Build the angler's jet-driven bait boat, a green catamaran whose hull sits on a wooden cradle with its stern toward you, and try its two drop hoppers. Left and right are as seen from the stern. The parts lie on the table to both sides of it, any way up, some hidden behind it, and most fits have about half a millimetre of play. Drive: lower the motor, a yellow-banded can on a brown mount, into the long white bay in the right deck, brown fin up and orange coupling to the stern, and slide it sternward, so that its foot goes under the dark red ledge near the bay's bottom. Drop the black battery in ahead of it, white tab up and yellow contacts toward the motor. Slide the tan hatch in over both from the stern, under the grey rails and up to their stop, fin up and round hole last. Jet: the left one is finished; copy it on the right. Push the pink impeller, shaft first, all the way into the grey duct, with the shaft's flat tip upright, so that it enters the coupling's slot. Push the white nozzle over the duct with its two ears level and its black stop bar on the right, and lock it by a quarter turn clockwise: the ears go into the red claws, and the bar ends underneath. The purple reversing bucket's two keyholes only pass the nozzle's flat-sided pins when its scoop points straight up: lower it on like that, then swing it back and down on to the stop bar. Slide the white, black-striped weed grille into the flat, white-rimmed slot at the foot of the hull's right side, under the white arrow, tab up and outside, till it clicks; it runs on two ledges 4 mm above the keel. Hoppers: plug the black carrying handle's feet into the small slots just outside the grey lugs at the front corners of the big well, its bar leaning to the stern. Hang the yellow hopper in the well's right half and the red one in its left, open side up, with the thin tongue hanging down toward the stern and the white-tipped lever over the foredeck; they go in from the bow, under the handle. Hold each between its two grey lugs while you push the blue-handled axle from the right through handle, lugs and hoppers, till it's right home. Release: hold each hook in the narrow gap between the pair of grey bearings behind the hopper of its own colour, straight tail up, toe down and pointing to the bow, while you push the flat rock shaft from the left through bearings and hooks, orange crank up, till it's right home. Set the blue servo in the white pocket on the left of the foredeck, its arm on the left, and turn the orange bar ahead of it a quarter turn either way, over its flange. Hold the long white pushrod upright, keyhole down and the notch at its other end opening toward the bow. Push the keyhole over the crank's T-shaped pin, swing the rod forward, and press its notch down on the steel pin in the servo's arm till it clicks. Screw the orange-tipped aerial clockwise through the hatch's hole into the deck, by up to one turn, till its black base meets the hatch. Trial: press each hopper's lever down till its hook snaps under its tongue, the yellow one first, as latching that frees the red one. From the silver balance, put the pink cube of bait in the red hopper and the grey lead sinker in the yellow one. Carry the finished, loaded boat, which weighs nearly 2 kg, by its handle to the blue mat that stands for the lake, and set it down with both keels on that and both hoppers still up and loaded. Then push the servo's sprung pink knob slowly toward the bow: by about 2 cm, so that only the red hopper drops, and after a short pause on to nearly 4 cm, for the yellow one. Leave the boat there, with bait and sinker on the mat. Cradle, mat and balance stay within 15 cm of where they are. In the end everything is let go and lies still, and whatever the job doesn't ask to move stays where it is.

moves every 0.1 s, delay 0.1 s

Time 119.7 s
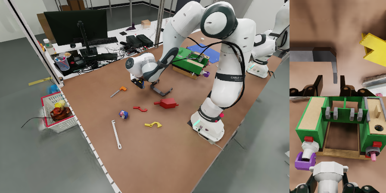C547 R674649482440572535549499587045e783526519 L525671447546576546429500571032e572534387

R528516517502502505490
R529523518503502505490
R523517515503502504490
R518522512503502504490
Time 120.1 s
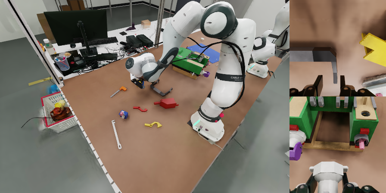C547 R682656487440571537551499586045e784526519 L525671447546576546429500571032e572534387

R513526510503502505490
R512532510503502505490
R509528508503501504490
R505526506503501504490
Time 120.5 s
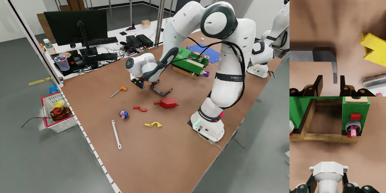C547 R687663489440570538553499585045e781527518 L525671447546576546429500571032e572534387

R501521504503500504490
R498517502502500504490
R497514501502500504490
R495511500502500504490
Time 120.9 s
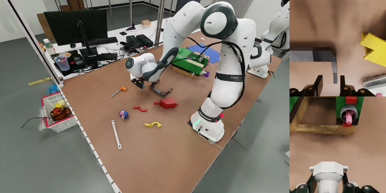C547 R690673491440570539554499584045e776530515 L525671447546576546429500571032e572534387

R494508499502499505490
R493507499502499505490
R494506499502499504490
R494505499502499504490
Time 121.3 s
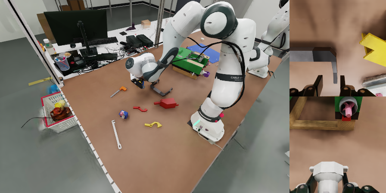C547 R690677491440570539554499584045e773532514 L525671447546576546429500571032e572534387

R494505499502499504490
R493502499502499505490
R493499499502499505490
R493497499502499504490
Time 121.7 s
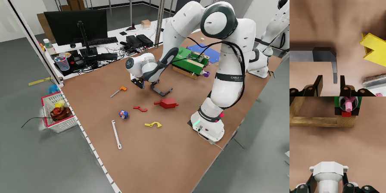C547 R691680491440570539554499584045e771533513 L525671447546576546429500571032e572534387

R493495499502499504490
R494495499502499504490
R494495500502499504490
R496496499502499503490
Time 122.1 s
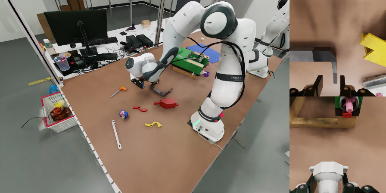C547 R690680491439569540554499584045e771533512 L525671447546576546429500571032e572534387

R497498499
hold
hold
hold
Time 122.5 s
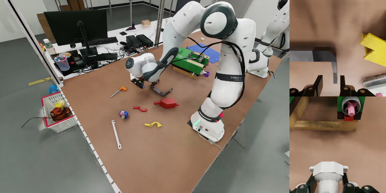C547 R689679491438567540553499585045e770534512 L525671447546576546429500571032e572534387

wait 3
R501507500
R501514500498500499490
R501517500
R501518500
R500513501
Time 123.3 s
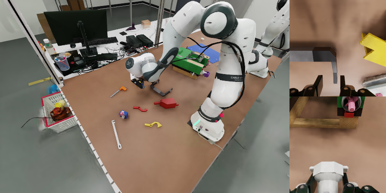C547 R689682491437567539553500585045e769535511 L525671447546576546429500571032e572534387

R499508501
R498503501499501498515
R498501501499501498515
R499501502499501498515
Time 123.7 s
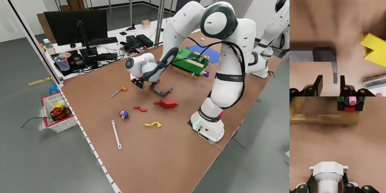C547 R689684491438568539553500585045e767536510 L525671447546576546429500571032e572534387

R501501502499500498510
R502502502
R502502501
R502501501
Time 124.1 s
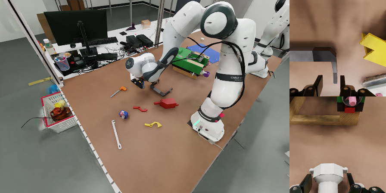C547 R689684491438568539554500584060e767536511 L525671447546576546429500571032e572534387

R502500500
hold
hold
hold
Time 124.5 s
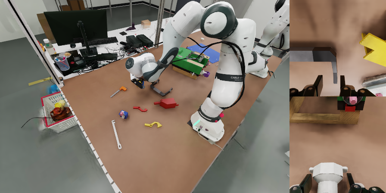C547 R689685491439569538553500585060e767536511 L525671447546576546429500571032e572534387

hold
hold
R505490498
R509482496
R512474493500501499500
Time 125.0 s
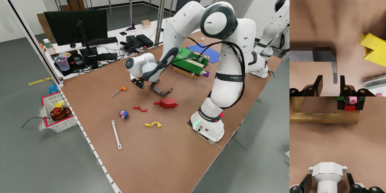C547 R689684491439569539553499585060e767536511 L525671447546576546429500571032e572534387

R514468492500501498500
R512467491500502492500
R509468492500503486500
R504472493499503482500
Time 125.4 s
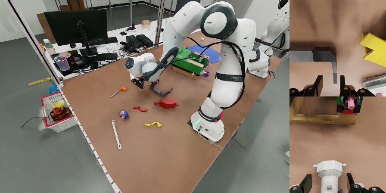C547 R692678488445573540556496583060e772532513 L525671447546576546429500571032e572534387

R499475493499503480500
R495479493498503479500
R493483492498504478500
R493487492499504477500
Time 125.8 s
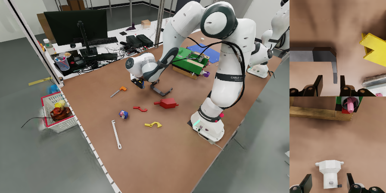C547 R693671486464584541557485581060e776529516 L525671447546576546429500571032e572534387

R493489493500504477500
R494494492500504476500
R494498492499504475500
R494503492499504474500
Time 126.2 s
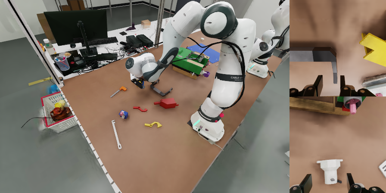C547 R691666485485591540556474579060e773530517 L525671447546576546429500571032e572534387

R494506493498504474500
R496510494498504476500
R498513495498504479500
R500515497499504481500
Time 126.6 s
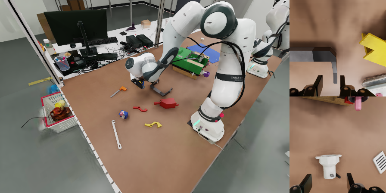C547 R690666484508593537551464578060e765535517 L525671447546576546429500571032e572534387

R501512497500503486500
R501508496500502490500
R502504496501502494500
R503501496501501496500
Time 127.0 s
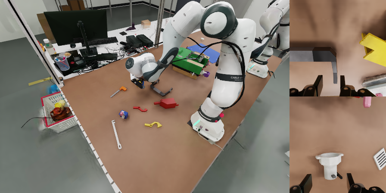C547 R689669484520592535548460578060e759540517 L525671447546576546429500571032e572534387

R504499497502501497500
R504499498502501497500
R503500499502501497500
R501502500
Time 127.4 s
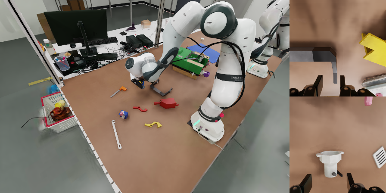C547 R690669484522591535547459578060e758541517 L525671447546576546429500571032e572534387

R500502500
hold
hold
hold
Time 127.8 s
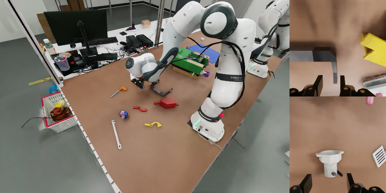C547 R690669484524590536547457577060e757542517 L525671447546576546429500571032e572534387

hold
hold
hold
hold
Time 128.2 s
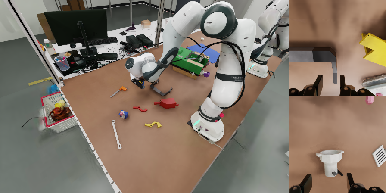C547 R690669483524590536547457577060e756542516 L525671447546576546429500571032e572534387

hold
R503511505
R505520508499500501500
R506526509
R505529510
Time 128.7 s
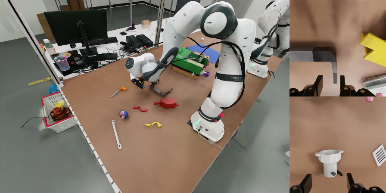C547 R691671484524590536548457577060e756542517 L525671447546576546429500571032e572534387

R503527510
R502523509499498503500
R500519508500498503500
R499514507500498503500
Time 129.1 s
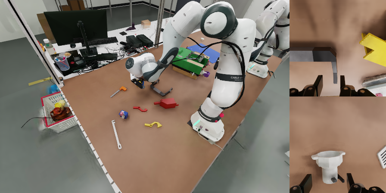C547 R693678486525590535548457577060e755544517 L525671447546576546429500571032e572534387

R498513506500498503500
R498513506500498503500
R498514507500498503500
R498515508500498503500
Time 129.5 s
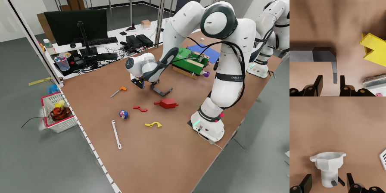C547 R694680487525590535548457577060e754544517 L525671447546576546429500571032e572534387

R498513507500498503500
R497510506500498503500
R497508505500499503500
R496506504500499503500
